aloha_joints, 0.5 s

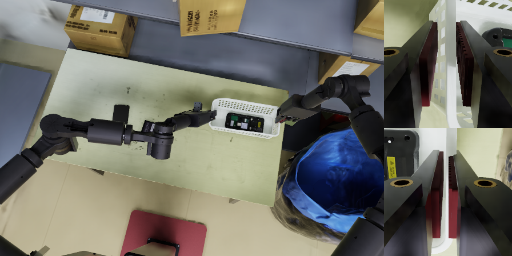R joints 7 39 -24 -56 127 66 17, 596 -386 109, 4 15 -99, 4 -99 -15, 3. L joints 9 93 -14 -58 -45 57 -102, 584 -128 73, 50 -36 -79, 2 -90 43, 13. Camera 149 -137 1238, 29 6 -95, 21 -98 0
[0.154, 1.614, -0.245, -1.020, -0.784, 0.998, -1.788, 0.16, 0.125, 0.678, -0.413, -0.975, 2.224, 1.146, 0.292, 0.04]

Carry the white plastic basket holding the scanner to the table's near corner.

[0.170, 1.610, -0.242, -1.112, -0.731, 1.056, -1.871, 0.09, 0.166, 0.621, -0.444, -1.102, 2.198, 1.108, 0.343, 0.00]
